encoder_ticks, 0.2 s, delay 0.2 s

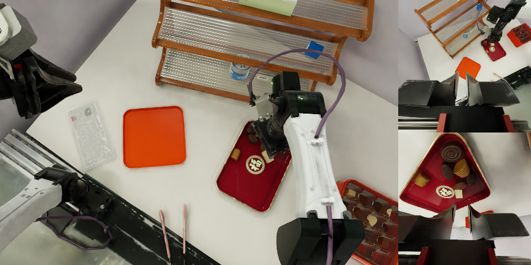R joints 31 140 127 -79 3 -28, 390 -109 64, 0 -5 -100, 84 -54 3, 30. L joints 15 54 88 -71 36 24, 207 283 372, 80 -36 -48, -40 -92 1, 20. Camera 150 -1 762, 24 14 -96, 53 -85 1
2403,3639,3497,1150,2079,1733,30,2221,2661,3049,1236,2460,2320,20

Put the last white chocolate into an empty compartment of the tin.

2407,3635,3492,1153,2054,1730,30,2221,2661,3049,1236,2460,2320,20
